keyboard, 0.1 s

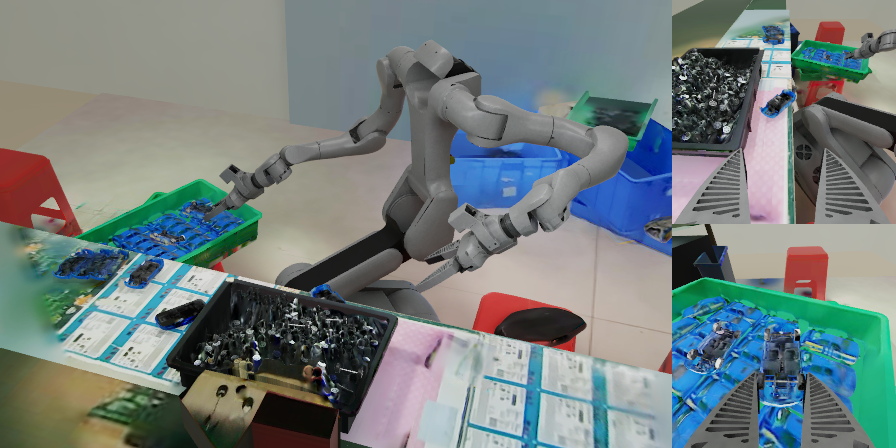R -437 1318 1998, -73 65 20, 29 3 96, 61. L 214 1015 1275, -67 71 21, 31 1 95, 100. Camera 1178, 0 56 83, 100 0 0

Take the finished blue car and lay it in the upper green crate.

R> x10
